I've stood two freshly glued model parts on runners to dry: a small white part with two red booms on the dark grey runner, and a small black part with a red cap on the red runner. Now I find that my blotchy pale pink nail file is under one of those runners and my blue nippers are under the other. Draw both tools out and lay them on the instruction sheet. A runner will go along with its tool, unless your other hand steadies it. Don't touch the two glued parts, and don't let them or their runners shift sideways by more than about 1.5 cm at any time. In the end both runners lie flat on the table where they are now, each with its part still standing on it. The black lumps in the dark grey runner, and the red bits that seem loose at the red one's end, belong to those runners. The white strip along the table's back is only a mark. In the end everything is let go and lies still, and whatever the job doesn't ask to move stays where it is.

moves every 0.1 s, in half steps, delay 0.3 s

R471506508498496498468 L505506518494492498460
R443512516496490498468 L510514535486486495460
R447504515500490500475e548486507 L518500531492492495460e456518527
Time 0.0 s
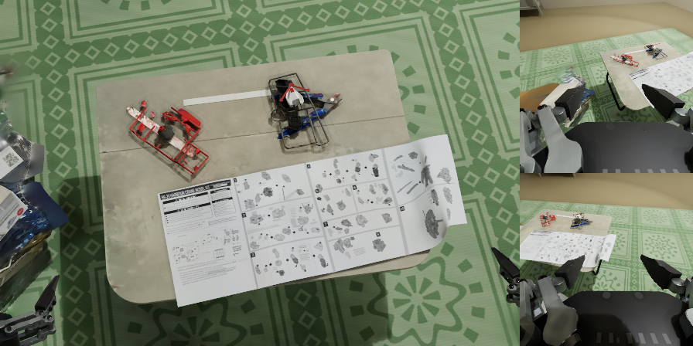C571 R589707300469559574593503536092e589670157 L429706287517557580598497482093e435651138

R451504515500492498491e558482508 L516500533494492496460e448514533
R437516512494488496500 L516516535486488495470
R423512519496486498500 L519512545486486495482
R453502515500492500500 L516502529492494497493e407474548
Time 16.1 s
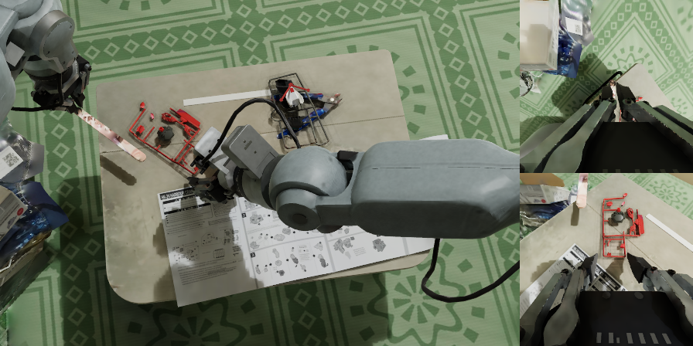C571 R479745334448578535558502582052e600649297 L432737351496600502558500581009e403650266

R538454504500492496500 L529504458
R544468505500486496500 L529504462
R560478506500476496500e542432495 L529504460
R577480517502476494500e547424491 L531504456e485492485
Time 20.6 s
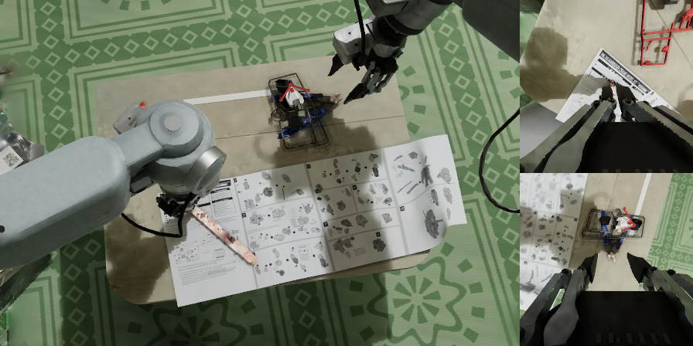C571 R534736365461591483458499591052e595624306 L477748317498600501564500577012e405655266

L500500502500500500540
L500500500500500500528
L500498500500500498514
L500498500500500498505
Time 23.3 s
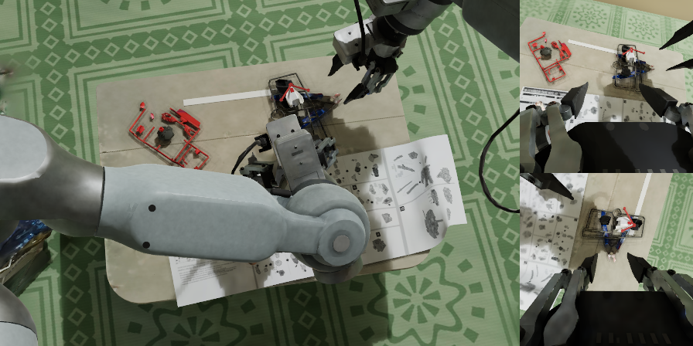C571 R534736365461591483458499591052e595624306 L512734340485578561594492532085e439643293

L521506515
L517506515e514516497
L513504513e510516497
L509504509
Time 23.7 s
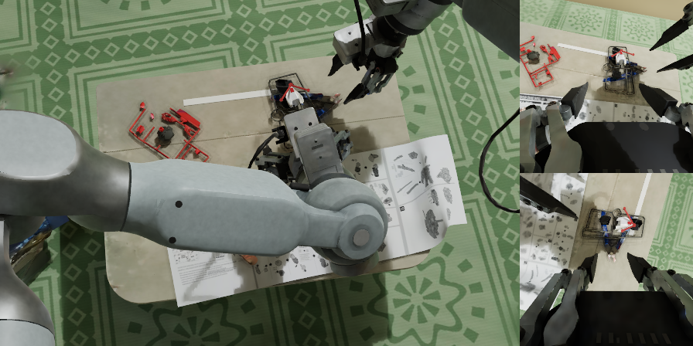C571 R534736365461591483458499591052e595624306 L517735344485576563595493531085e444644294

L509502509
L511502509
L511502509
L508502507
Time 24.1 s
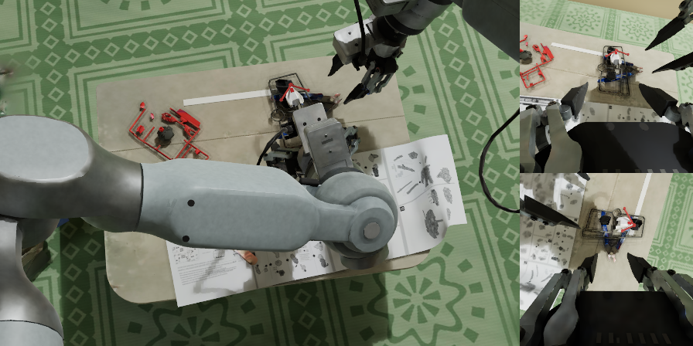C571 R534736365461591483458499591052e595624306 L520736345485577563595493531085e447646294

L502502504
hold
hold
hold
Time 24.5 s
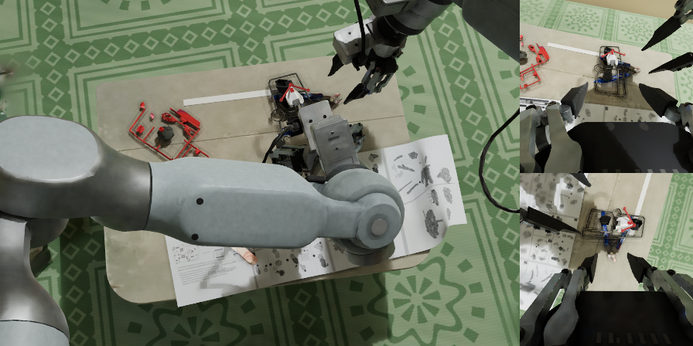C571 R534736365461591483458499591052e595624306 L521736347485576563595493531085e449647294

R500514500500502498492 L500512498
R498528502500504498492 L500526498500498502500
R496534500500504500494 L498534498
R498532500 L498530502
R500526500 L494524504500500502500
R500516502 L496514502
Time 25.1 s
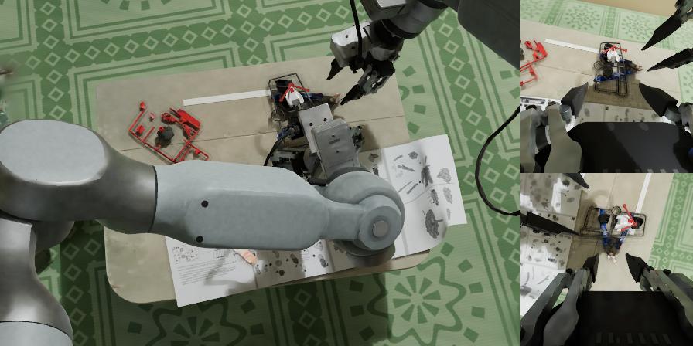C571 R533739365462591483459500591045e594626306 L522739346484577562595494532085e450648293

R500514502 L498512502e499520490
R500514502 L500512504e499524490
R500516500 L496514502
R500514500 L494510506
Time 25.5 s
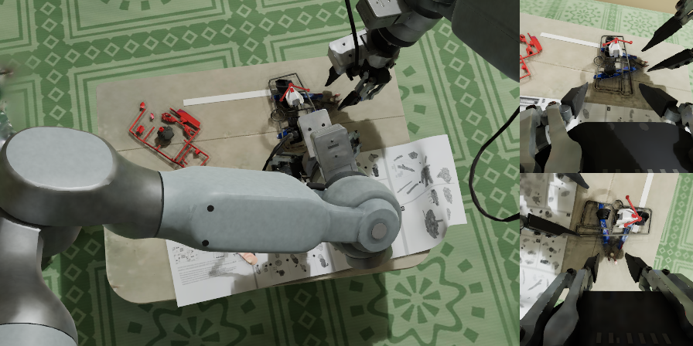C571 R533744365461591484460500592045e593629306 L521744347484576562595494532085e451651293

R500514500 L496510504
R500514500 L498512504
R502508500 L498508502
R504504500
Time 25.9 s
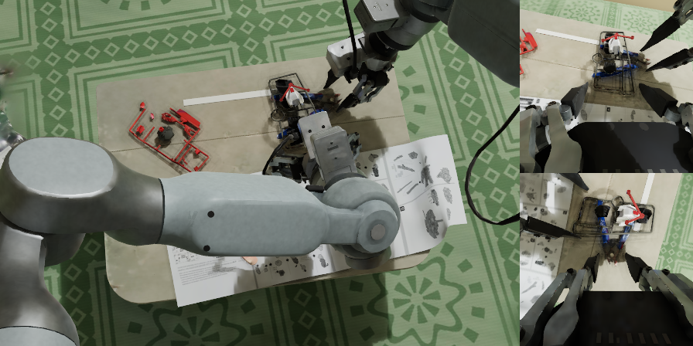C571 R532746364461591484460500592045e591631306 L521746347484577562595494532085e451654291

hold
hold
hold
hold
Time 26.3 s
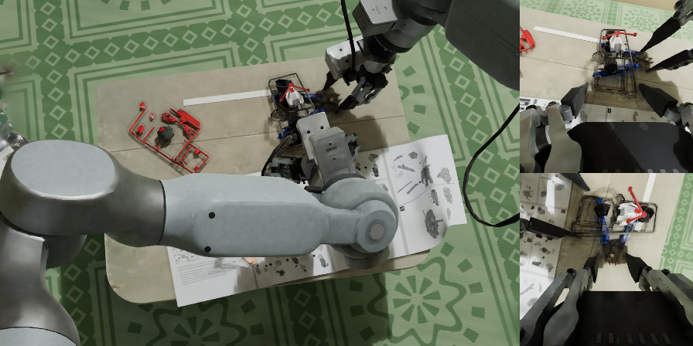C571 R532747364461591484460500592045e591631306 L521748347483577562595495532085e451655291

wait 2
R502500502500502500460 L500498502500500500463
R500500502500502500460 L502498502500500500463
R500500500498500500466 L502500502500500500472
R500498500500500500481 L500500500500500500486
R498500500500500500481 L500500500500500500486
R496498500500500500481 L500500500500500500486
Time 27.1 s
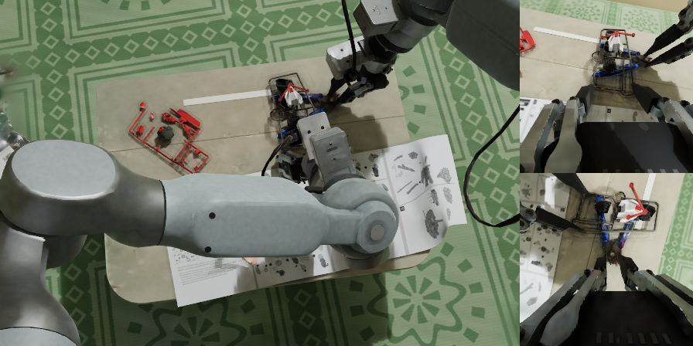C571 R533748364461591484461500592020e591631306 L521747347483576562595495532063e451655291

R496498500
R496500500
R496500500
R496498500
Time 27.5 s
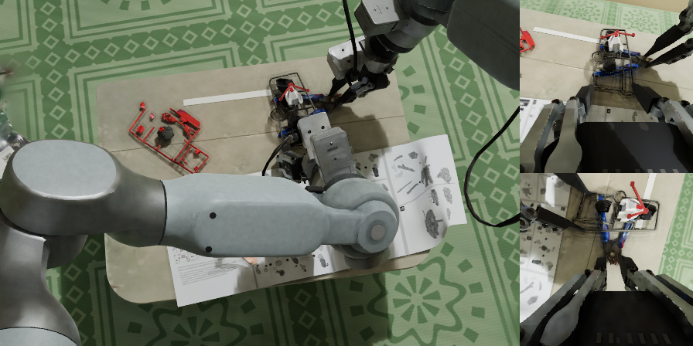C571 R533748364462591484461500592020e591631306 L521747347483576562595495532063e451655291

R496498500
R496500500
R496500500
R496498500
R496498500
R506498504
R516496507502500496490
R535496512
R547496517
R563498524
R567500524
R541500515
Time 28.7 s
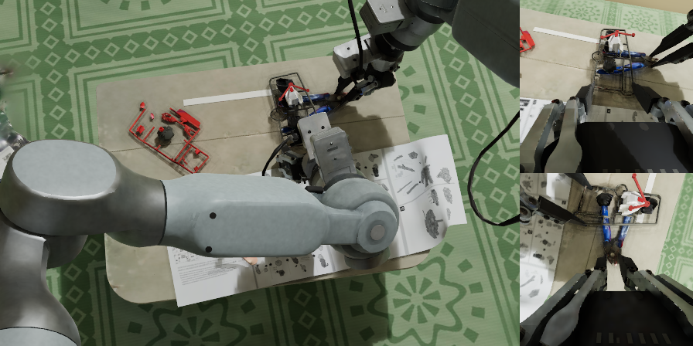C571 R537747366463592484460499592019e592631306 L521747347483576562595495532063e451655291

R533490512500504498490
R534486506 Le498510494
R536484508 Le496512494
R528482504 L498502500498498502490
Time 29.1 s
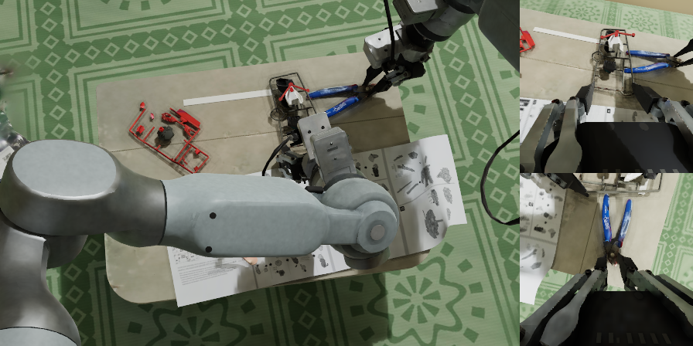C571 R548747369464592485460500592019e593632305 L521747347483576562595495532063e451655291

R516478499
R512480499 L500500502498500500490
R510484497
R510488497 L498500502498500502490
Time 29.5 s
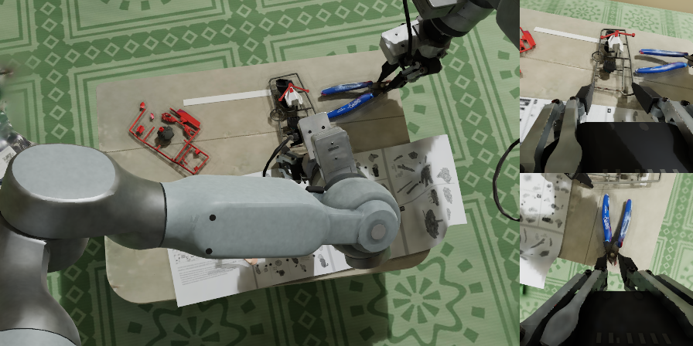C571 R554744370464592485461500592019e596631304 L521748347483577562595496532063e451656290

R510488499
R508488499
R508488499 L500498504498500500490
R504492498 L500502502494500502490
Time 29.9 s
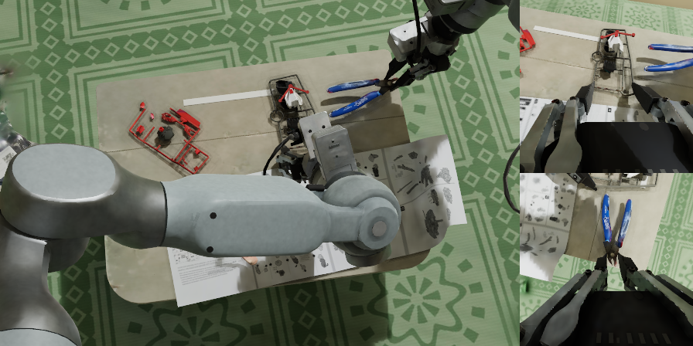C571 R556742369464592485461500592019e599628304 L521748347482578561595497532063e451656290

R502496500 L500504502492500503490
L500504502494498504490
hold
hold
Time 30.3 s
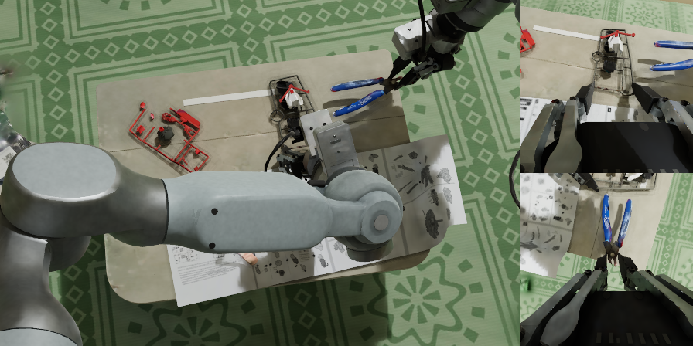C571 R557740369464592485461500592019e601627303 L521748347482579558595499531063e452656290

hold
hold
hold
hold
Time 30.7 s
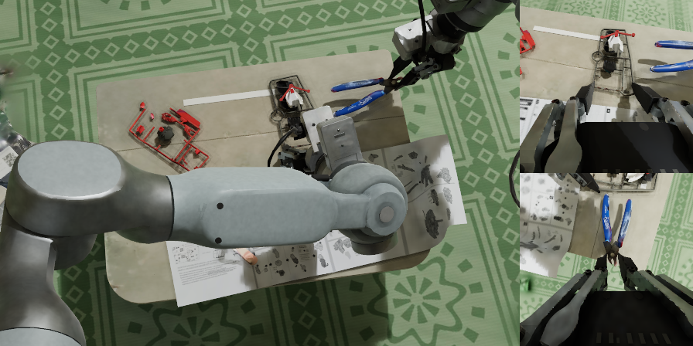C571 R557740369464592485461500592019e601627303 L521748347481580557595500532063e453655291

L498500500500500500523
L500500500500500500523
L500500500500500500519
L500500500500500500507
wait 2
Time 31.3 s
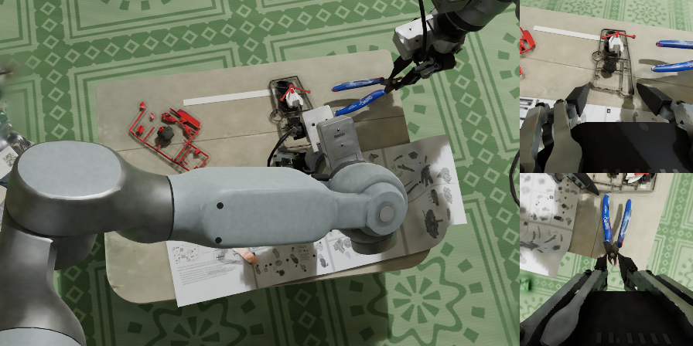C571 R557740369464592485461500592019e601627303 L521748347480580557595500532081e453656291

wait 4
L502476494
L503452486
L497434484
L485432481
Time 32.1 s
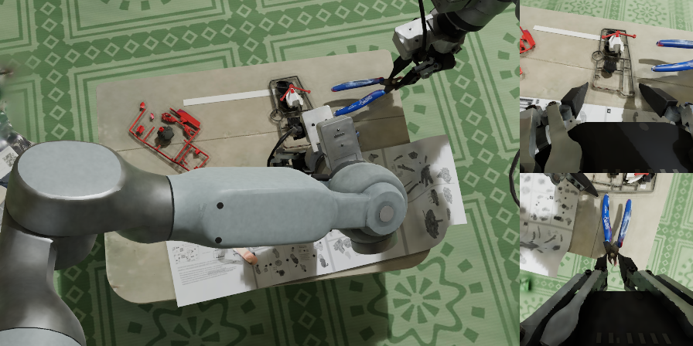C571 R557740369464592485461500592019e601627303 L521748347480580556595501533085e452655291

L487456487
R495500480 L475466488
R488498461 L451468483e452456505
R491498453 L447466487e451446507
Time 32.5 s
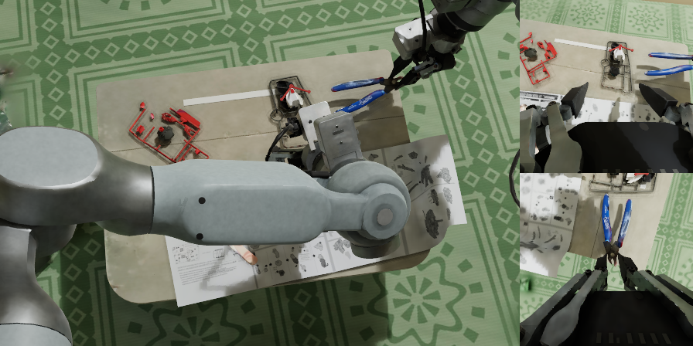C571 R557740369464592485461500592019e601626303 L519737344480580556595501533085e448649293

R488500445 L451466487
R484498437 L445468482
R484498433 L445470482
R482498433 L445474482502504500500e448448493
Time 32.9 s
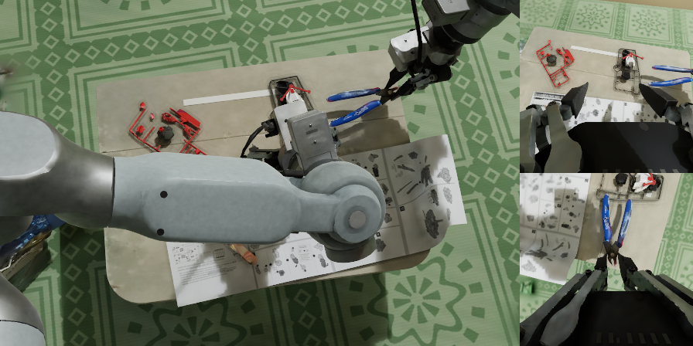C571 R555739363464592485462500592019e607623301 L510731341480580556594500533085e439642293

R482498431 L439478482e445442488
R482498435e540500473 L437482484
R480502435500500500490e540508473 L441488482502504500500
R470502436500504504490 L437490482502506500500
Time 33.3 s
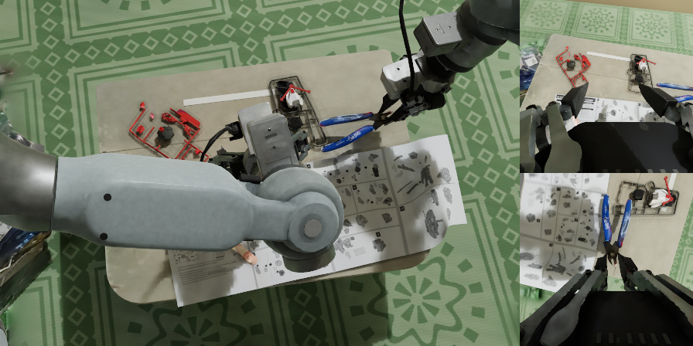C571 R551738351464592485462500592019e614618297 L498725338481580557595500532085e427635291

R470504436498504504490 L437492482502506500500e444460470
R472506440498508502490 L439490484e448458469
R472508442500510502490 L435488484502504500500
R474510442500508504490 L437490484502506502500
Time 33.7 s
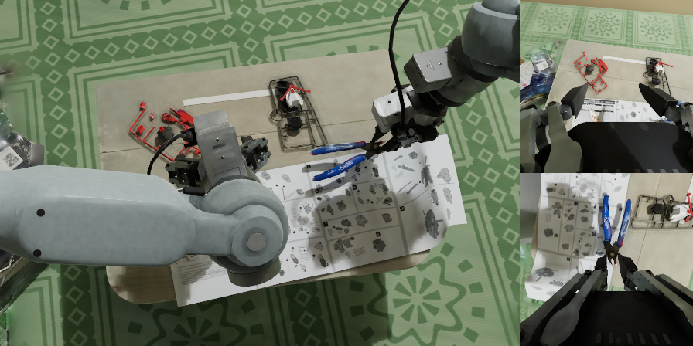C571 R548739339464592486463500593019e621618292 L484723335482579559596500529085e415628285

R478514444498504504490e521522479 L437492482
R481518451e517524483 L437492482502504500500
R481514461500502502490 L441492484
R487508477 L467494488500502500500
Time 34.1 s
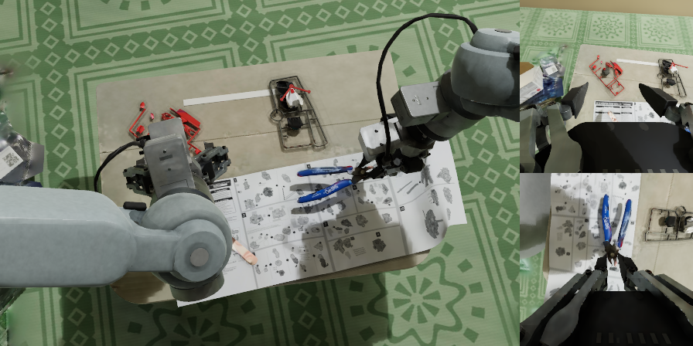C571 R543741329462592488469500595019e625618289 L471722332484578560597500526085e404622277

R491508481 L474494494502504500500
R493508486 L472494494
R493508484 L467496490
R497508486 L478494495
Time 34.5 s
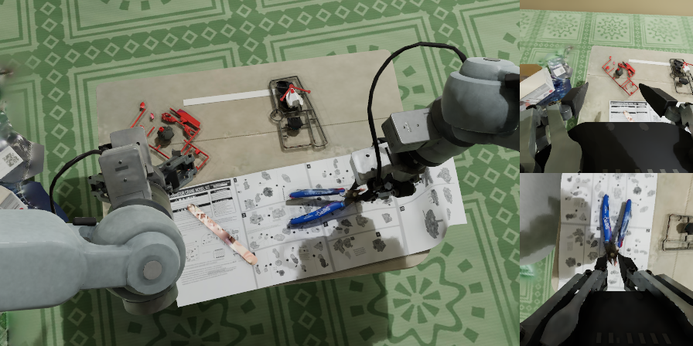C571 R540744322462592488470500596019e627621287 L461721329485577561597500524085e395619267

R499508488 L482494497502502500500
R499508490 L486496497
R499508492 L486498497
R501506490 L488496499
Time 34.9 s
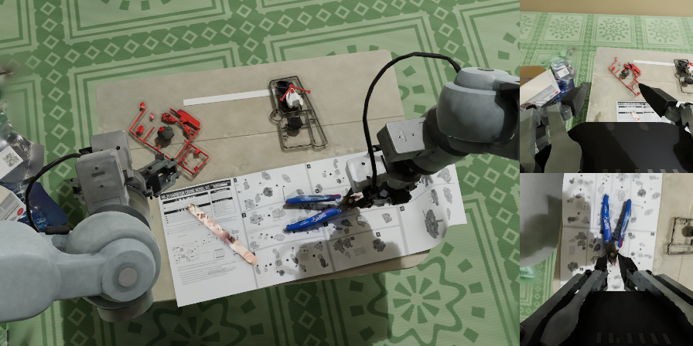C571 R538745320461591488470500595019e627622287 L455720328485577562597500523085e390617262

R501506490 L488496499
R501506490 L490496497500502500500
R503508492 L492496497
R502506494 L496496500
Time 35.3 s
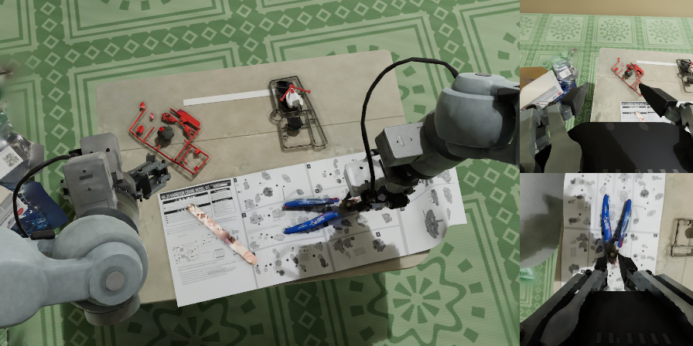C571 R538745318461591488470500596019e627623287 L453720327485577562597500522085e388617258

R502504494
R502504496
R502504496
R504504496
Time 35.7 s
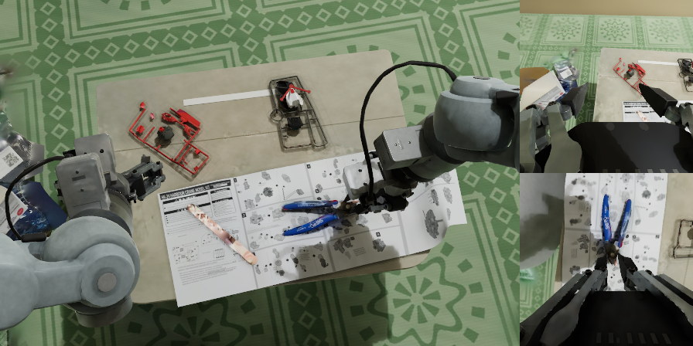C571 R537746318461591488470500596019e627623287 L451719327486577562598500522085e387616256

R504504496
R504504496
R504504496
R504504498
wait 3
R500502498500500500530
R500502498500500500530
R500500500500500500526
R500500500500500500510
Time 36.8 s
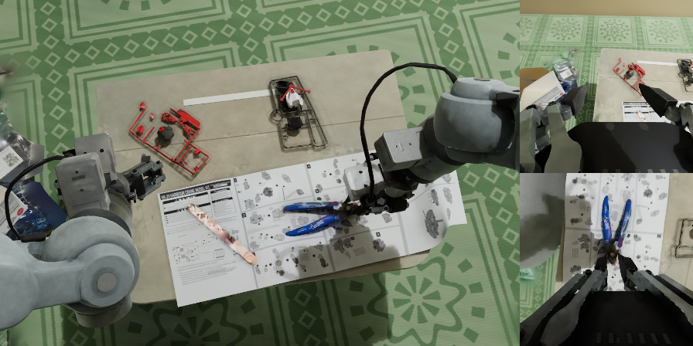C571 R538746317461591488470500596020e628623287 L451719327486577562598500522085e387616256

hold
hold
hold
hold
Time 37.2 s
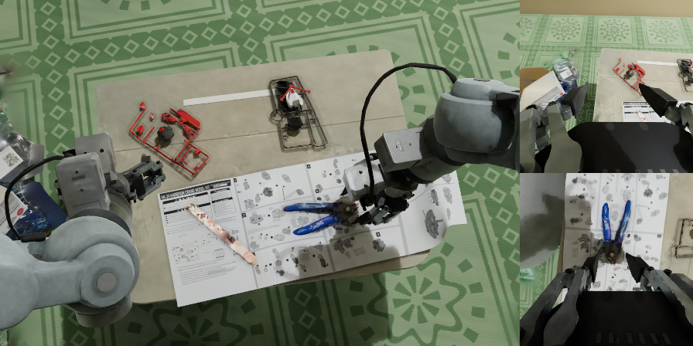C571 R538746317461591488470500596047e628623286 L451719327486577562598500522085e387616256

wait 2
R504474500
R508448501
R518420501
R524408496
R534404494e552474441
R543404491e555480431
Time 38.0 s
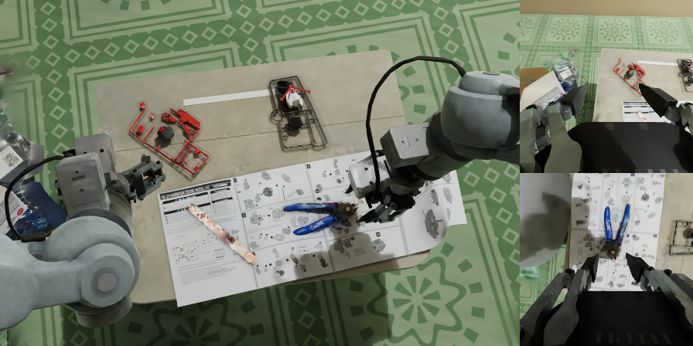C571 R540740317462592488470500595047e631620284 L451719327486577562598500522085e387616256

R524440498
R502476504
R496494500
R498496502
